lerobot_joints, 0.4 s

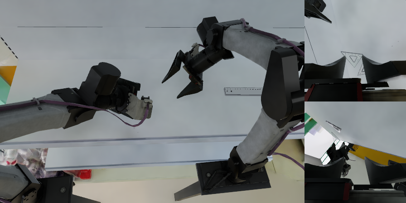R joints 9 103 72 -58 -42 38, 270 -133 119, -9 66 -74, -50 -68 -54, 71. L joints -49 86 44 2 8 66, 272 7 97, 39 -67 -63, -71 21 -67, 56. Camera -82 3 713, 45 -9 -89, -10 -99 5
{"right_j1.pos": 9.5, "right_j2.pos": 102.8, "right_j3.pos": 72.1, "right_j4.pos": -58.4, "right_j5.pos": -42.1, "right_j6.pos": 38.1, "right_grip.pos": 82, "left_j1.pos": -49.1, "left_j2.pos": 86.0, "left_j3.pos": 44.5, "left_j4.pos": 2.3, "left_j5.pos": 8.3, "left_j6.pos": 66.0, "left_grip.pos": 64}

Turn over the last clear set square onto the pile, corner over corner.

{"right_j1.pos": 8.3, "right_j2.pos": 95.3, "right_j3.pos": 69.1, "right_j4.pos": -59.9, "right_j5.pos": -3.7, "right_j6.pos": 42.2, "right_grip.pos": 83, "left_j1.pos": -45.1, "left_j2.pos": 100.6, "left_j3.pos": 70.3, "left_j4.pos": -42.1, "left_j5.pos": 1.9, "left_j6.pos": 88.3, "left_grip.pos": 58}
